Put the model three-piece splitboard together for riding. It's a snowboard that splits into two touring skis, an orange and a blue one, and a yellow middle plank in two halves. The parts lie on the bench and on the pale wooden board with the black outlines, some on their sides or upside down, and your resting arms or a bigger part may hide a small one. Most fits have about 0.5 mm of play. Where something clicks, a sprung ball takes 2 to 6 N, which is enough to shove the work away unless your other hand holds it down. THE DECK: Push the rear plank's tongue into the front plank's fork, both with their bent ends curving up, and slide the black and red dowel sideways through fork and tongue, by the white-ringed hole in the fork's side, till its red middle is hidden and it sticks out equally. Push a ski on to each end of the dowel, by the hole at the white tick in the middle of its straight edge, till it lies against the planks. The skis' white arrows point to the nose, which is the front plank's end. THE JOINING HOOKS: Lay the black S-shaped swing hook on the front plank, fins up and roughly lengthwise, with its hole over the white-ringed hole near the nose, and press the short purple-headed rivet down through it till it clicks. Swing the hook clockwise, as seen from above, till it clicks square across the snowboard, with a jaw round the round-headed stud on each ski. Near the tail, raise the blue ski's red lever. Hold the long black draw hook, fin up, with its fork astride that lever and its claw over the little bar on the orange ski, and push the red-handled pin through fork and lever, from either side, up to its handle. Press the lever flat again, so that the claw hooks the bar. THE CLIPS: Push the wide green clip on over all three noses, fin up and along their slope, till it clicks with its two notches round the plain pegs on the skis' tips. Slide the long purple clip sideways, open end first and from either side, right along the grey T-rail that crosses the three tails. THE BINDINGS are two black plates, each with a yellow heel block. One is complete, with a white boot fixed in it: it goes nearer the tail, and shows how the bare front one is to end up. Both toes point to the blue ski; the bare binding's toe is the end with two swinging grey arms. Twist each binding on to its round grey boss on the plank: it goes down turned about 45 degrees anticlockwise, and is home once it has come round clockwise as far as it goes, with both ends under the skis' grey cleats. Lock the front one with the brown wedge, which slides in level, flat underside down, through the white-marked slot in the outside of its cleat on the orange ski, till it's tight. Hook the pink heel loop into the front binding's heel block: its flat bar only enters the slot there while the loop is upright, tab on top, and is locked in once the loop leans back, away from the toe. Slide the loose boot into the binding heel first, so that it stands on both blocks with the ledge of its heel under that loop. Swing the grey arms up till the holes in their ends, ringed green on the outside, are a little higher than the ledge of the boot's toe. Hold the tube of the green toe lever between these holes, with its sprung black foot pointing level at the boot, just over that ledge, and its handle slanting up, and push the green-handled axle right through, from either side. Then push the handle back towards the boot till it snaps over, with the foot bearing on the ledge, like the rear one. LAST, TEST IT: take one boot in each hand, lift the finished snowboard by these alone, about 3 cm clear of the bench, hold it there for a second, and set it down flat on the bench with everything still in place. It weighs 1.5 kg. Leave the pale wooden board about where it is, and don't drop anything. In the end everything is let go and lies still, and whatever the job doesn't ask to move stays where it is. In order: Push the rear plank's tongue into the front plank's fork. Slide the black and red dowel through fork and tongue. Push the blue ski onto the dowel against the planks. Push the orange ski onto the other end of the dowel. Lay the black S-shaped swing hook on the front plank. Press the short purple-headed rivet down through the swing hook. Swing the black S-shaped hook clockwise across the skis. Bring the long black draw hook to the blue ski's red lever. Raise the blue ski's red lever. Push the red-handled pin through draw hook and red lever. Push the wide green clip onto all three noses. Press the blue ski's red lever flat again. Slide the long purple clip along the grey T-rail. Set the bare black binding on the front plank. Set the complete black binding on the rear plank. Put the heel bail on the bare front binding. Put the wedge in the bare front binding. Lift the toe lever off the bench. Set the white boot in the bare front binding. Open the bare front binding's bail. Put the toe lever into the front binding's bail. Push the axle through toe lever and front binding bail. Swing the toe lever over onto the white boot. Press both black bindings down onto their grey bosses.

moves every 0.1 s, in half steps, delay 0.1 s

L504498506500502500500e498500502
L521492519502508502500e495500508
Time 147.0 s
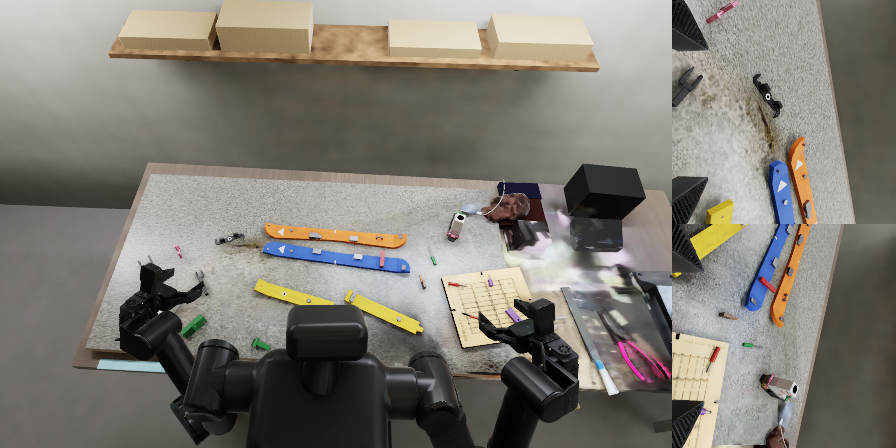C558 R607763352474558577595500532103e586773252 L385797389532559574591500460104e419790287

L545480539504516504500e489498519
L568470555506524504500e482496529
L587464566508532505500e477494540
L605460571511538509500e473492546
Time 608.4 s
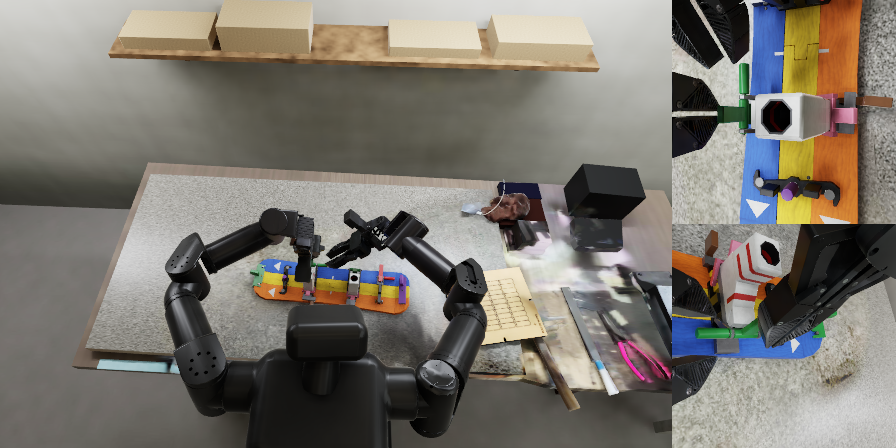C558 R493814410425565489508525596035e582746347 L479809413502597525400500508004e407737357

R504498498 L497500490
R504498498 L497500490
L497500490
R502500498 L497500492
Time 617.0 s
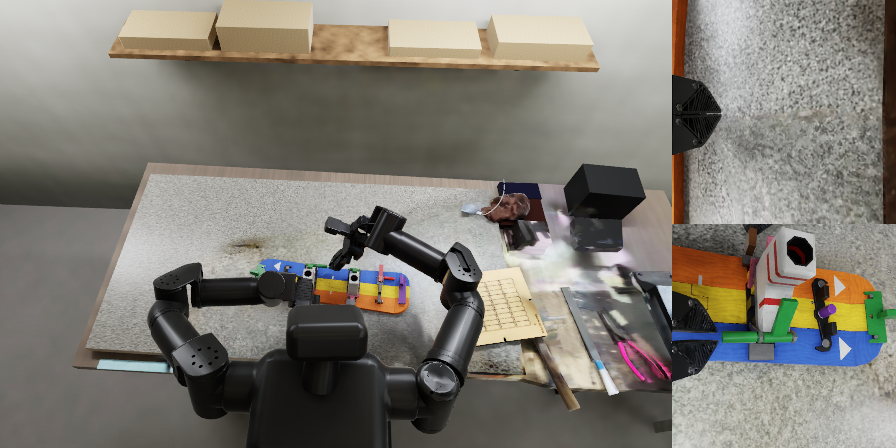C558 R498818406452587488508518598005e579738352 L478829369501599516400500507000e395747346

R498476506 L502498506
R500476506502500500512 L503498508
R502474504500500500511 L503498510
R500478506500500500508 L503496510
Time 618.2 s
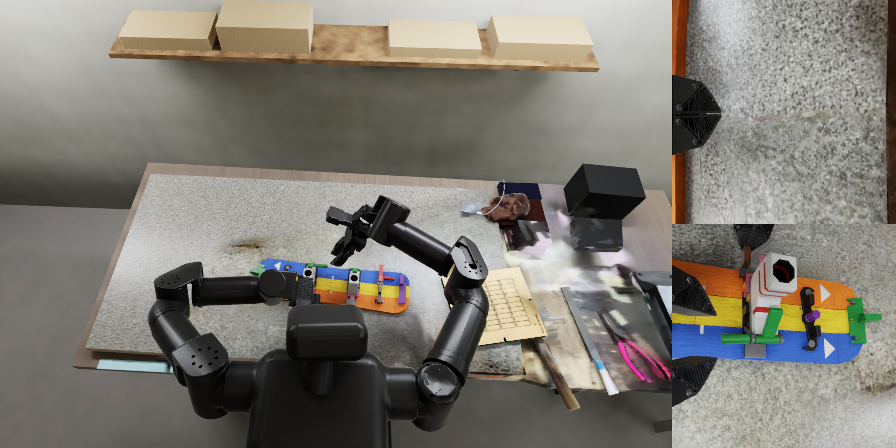C558 R498807408452587489508517598037e580732353 L478829369501599516400500508000e395747346

R500484502500500500510 L500498504
R500486504500500500508 L500498504
R498486502 L500498504
R500488504 L500498504
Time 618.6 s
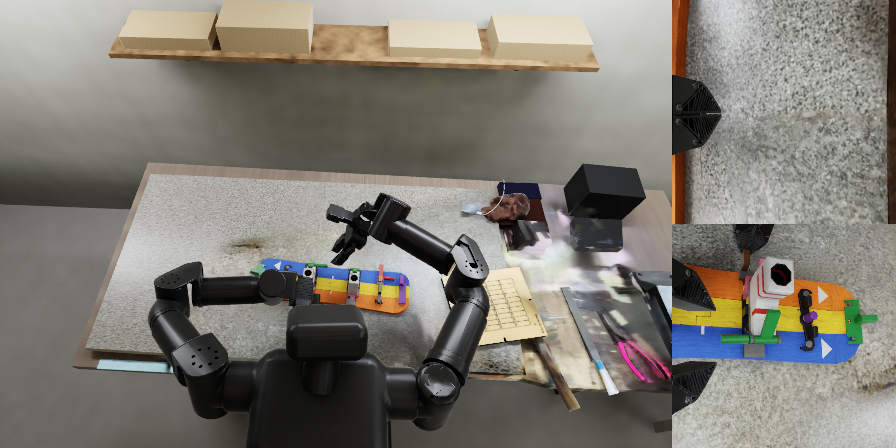C558 R499805409452587488508518598046e580731353 L478829369501599516400500508000e395747346

R498490502 L500498504
R498492502 L500498504
R498492502502500500509
R498490502502500500509
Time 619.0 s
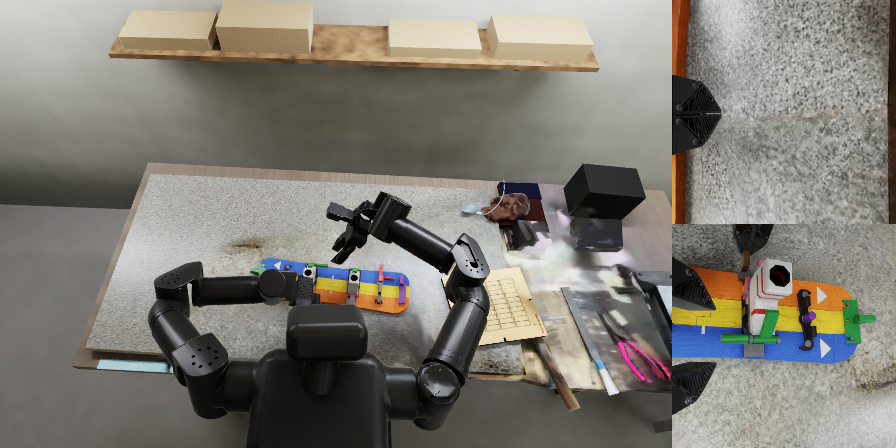C558 R499804409452587488508518598048e580730353 L478829370501599516400500508000e395747346

R498490502500500502507
R500492504
R500492504
R500492504
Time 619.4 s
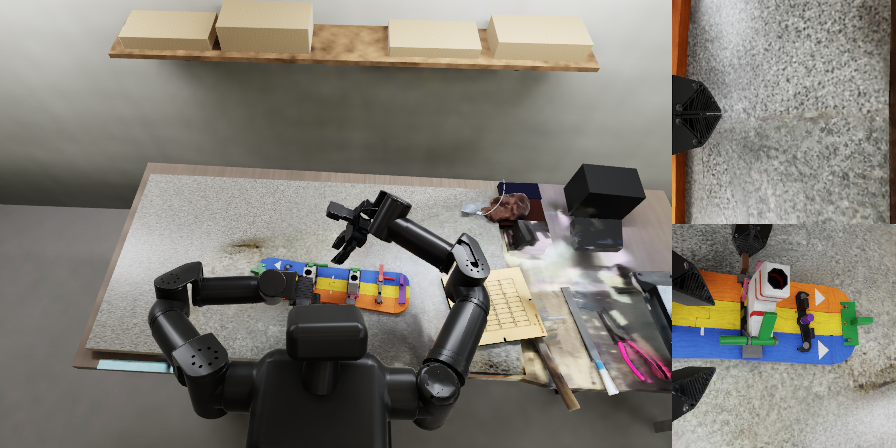C558 R498802409452587488508518598056e580730353 L478829370501599517400500507000e395747346

R500492502
R500492502
R500492502
R500492502
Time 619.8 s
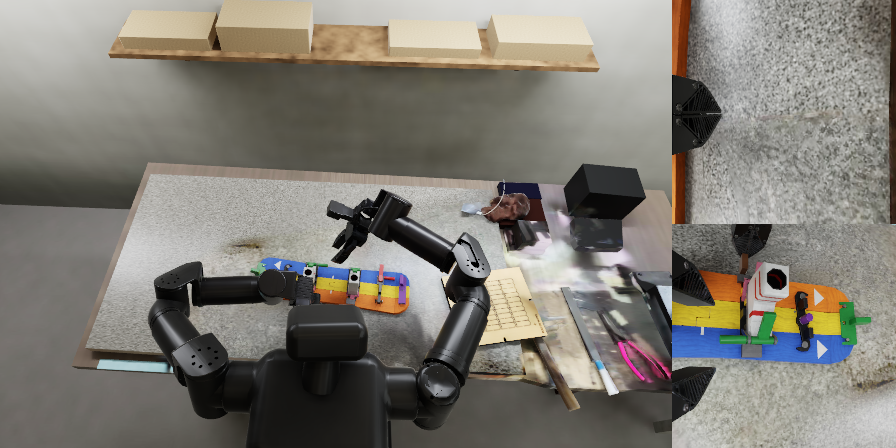C558 R499801409452587488508518598056e580729353 L478829370501599517400500507000e395747346

R500492502
R500492502
R500492502
R500494502
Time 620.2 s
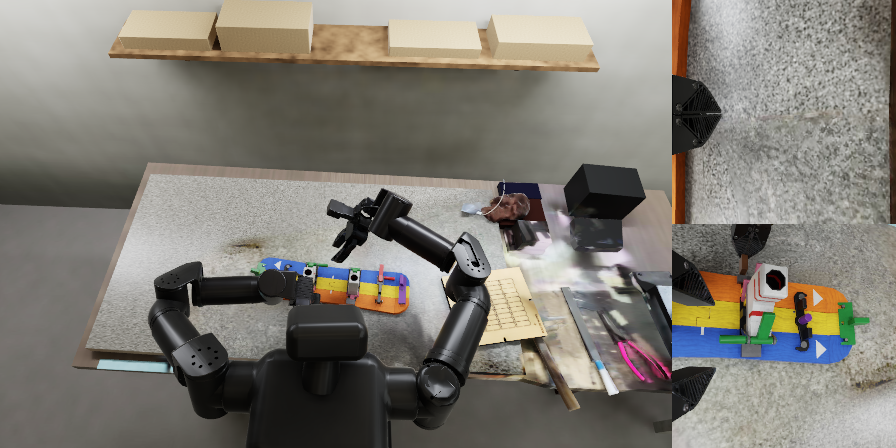C558 R499800410452587488508518598056e580729353 L478829370501599517400500507000e395747346

hold
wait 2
R508490495502500498500e510486497
R533476482505498492500e533456490
R566462463509498485500e560422476
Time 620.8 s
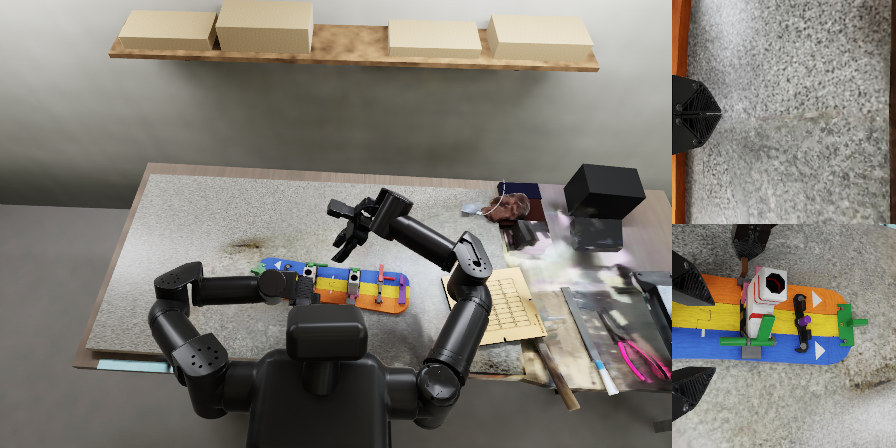C558 R501798407453588489508517598056e584724351 L478829370501599517400500507000e395747346

R592458439509502481500e577402458
R601466421507504481500e580404444
R588478418501506484500e568422443
R560488442499504490500e543452459
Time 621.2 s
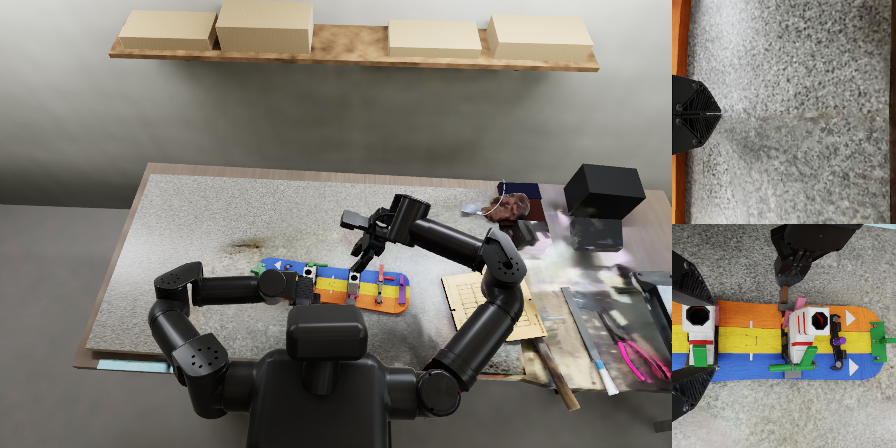C558 R516792394462592492512513598056e595711345 L478829370501599517400500507000e395747346

R526494476e519478481
R508498495
hold
hold
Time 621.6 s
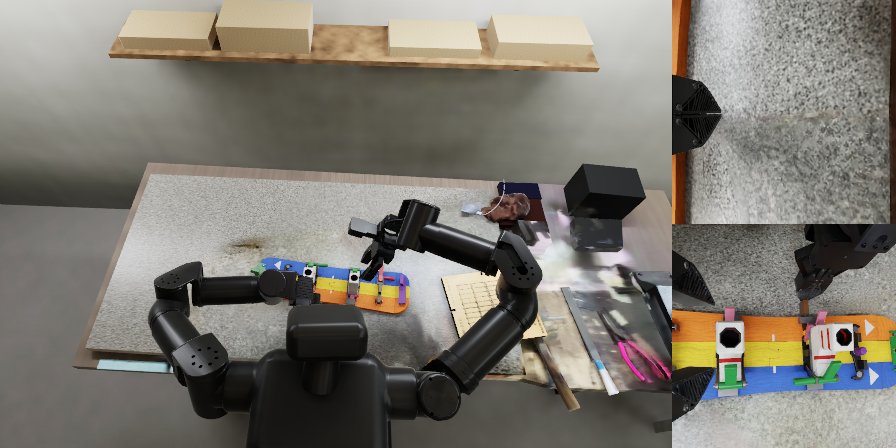C558 R521791389465593493513513598056e600705341 L478829370501599517400500507000e395747346

hold
L500492494500500500514
L499482488500500500507
L499476490500500500511
L497476490498502500507
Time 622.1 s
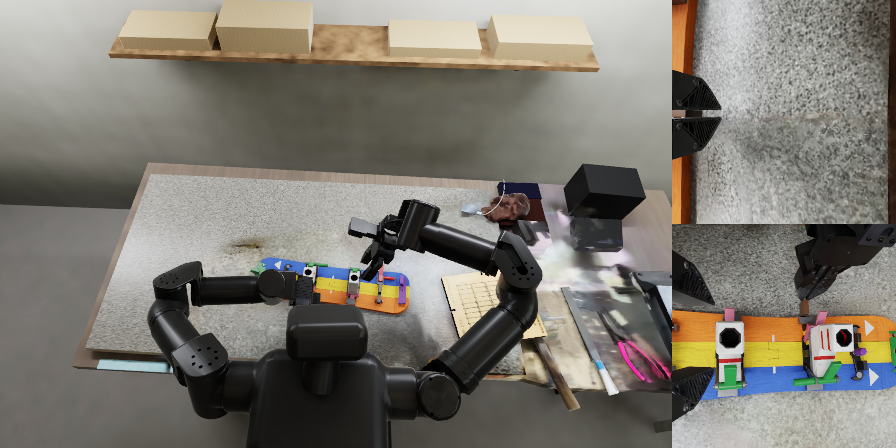C558 R521791389465593493513513598056e600705341 L479826370501598518400500507006e395746346

L497476490498502500514
L495476492498500500511
L496476494496500500515
L496476498496502502511
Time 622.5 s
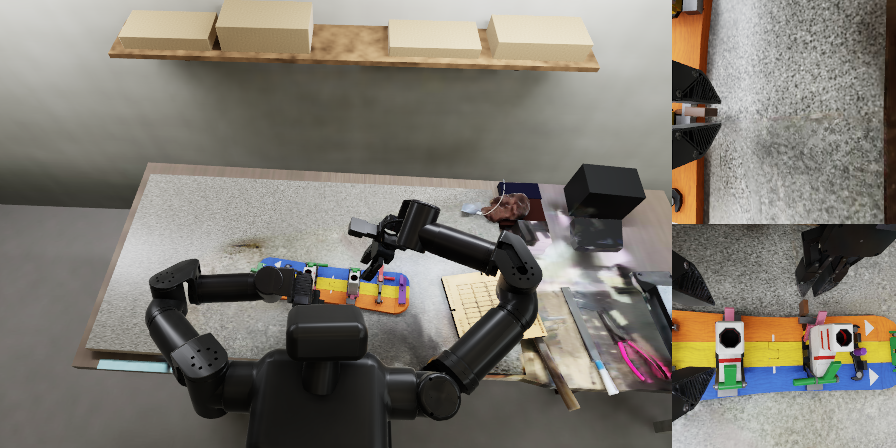C558 R521791389465593493513513598056e600705341 L479821370502598518400501507020e394744347

L496476500498502502515
L496478500498502500511
L496478498498502500515
L494478500498500500510e497474508
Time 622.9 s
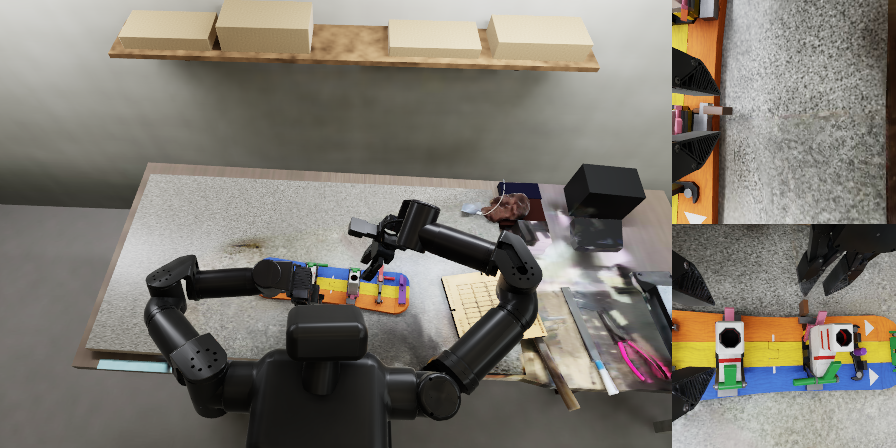C558 R521791389465593493513513598056e600705341 L478815372502598518400500507035e393741348

L496478500498502500515e497470510
L494478502498502502511
L496488496498502502507
L495500492
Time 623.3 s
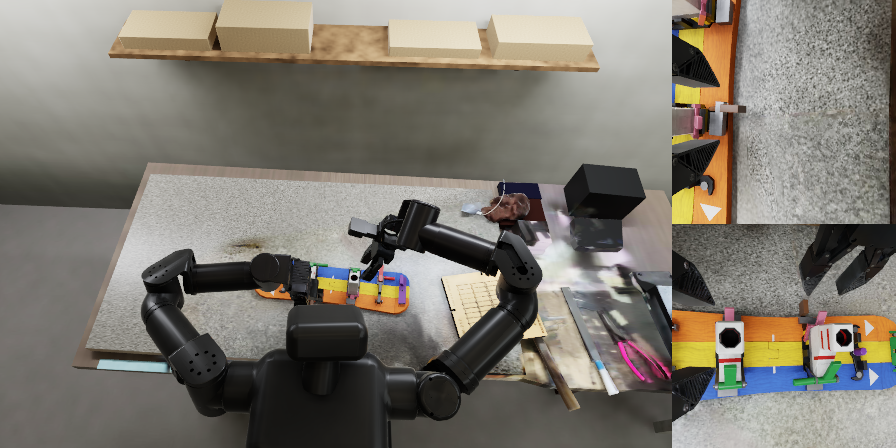C558 R521791389465593493513513598056e600705341 L478810374502598518400500507050e393737349

L497506488
L497506488
L497506488
L497506488
L497506488
L497506490
L497506492
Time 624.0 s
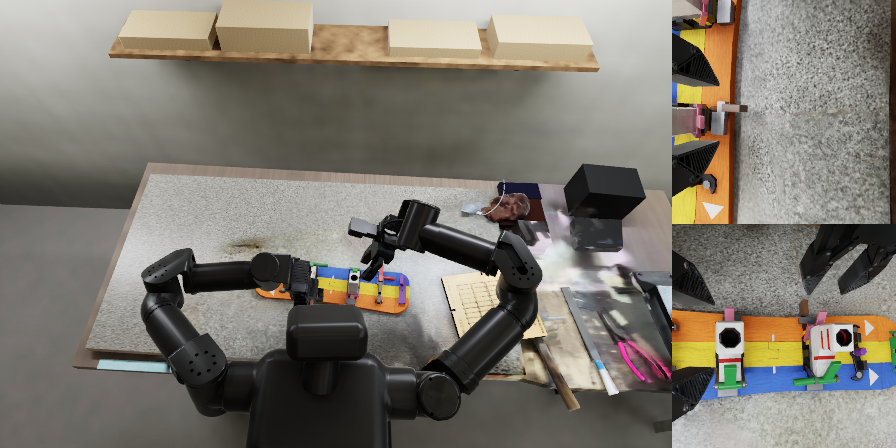C558 R521791389465593493513513598056e600705341 L478809374501598518400500507051e393737349

L498504494
hold
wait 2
L497480512496500502500e504492506
L495428540492500503500e513474517
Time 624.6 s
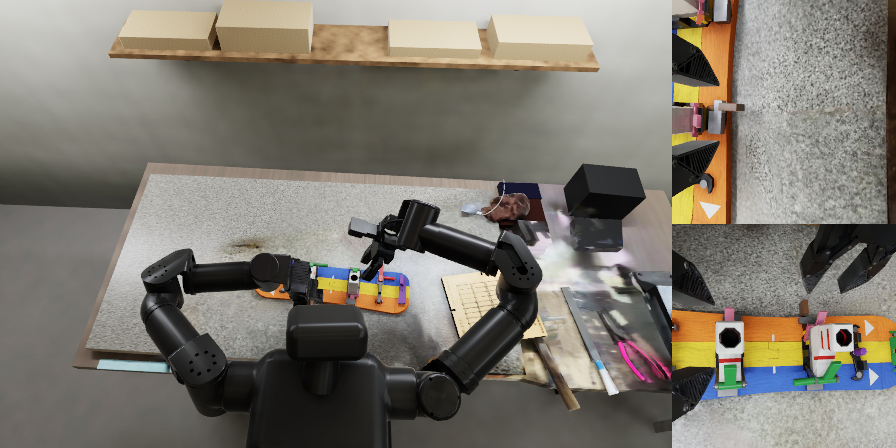C558 R521791389465593493513513598056e600705341 L477810373501599516400499508051e393736350

L503374570494500500500e520456527
L511378565498502496500e518458523
L511434537e511478511
L505482514
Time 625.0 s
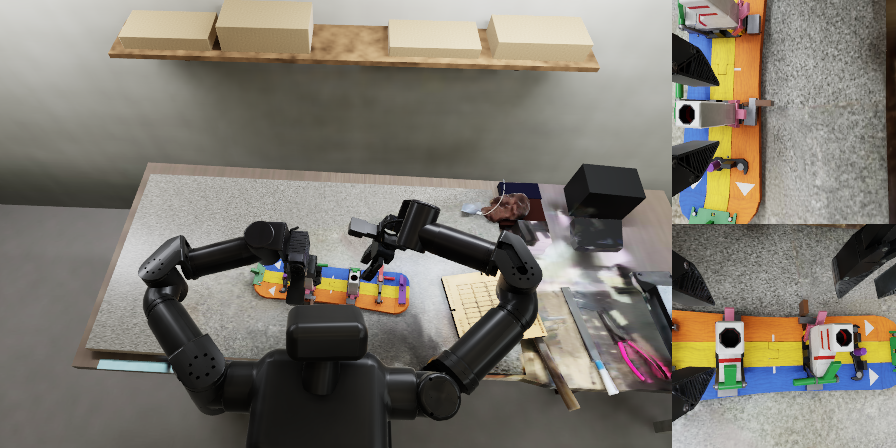C558 R521791389465593493513513598056e600705341 L476791381500599510400499509051e395730353

L504498502
L504498502
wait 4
L505512512e506492506
L507540538494502500500e521472519
L498558558490504503500e534454528
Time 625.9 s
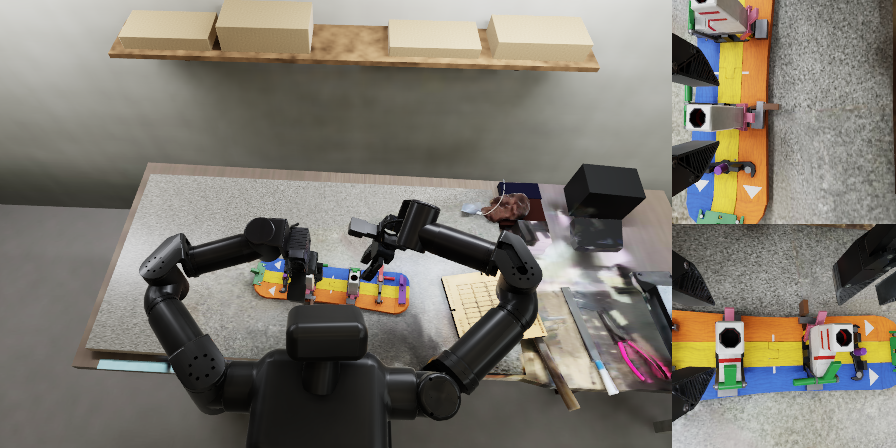C558 R521791389465593493513513598056e600705341 L478792384502600510400501510051e397729354

L488544557494500504500e530456522
L488516533e515476511
L497502510
hold
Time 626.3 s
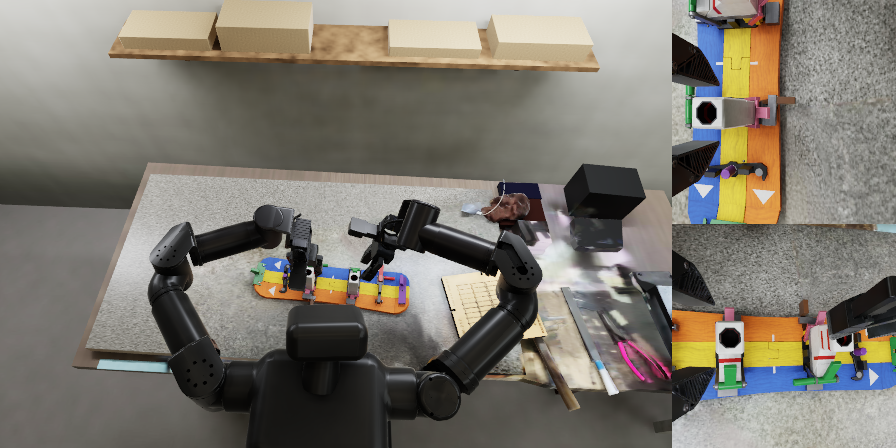C558 R521791389465593493513513598056e600705341 L477799392500600506401499510051e401723357

hold
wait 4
R496512498 L500510500
R492522499 L500522502
R488530495 L498530502
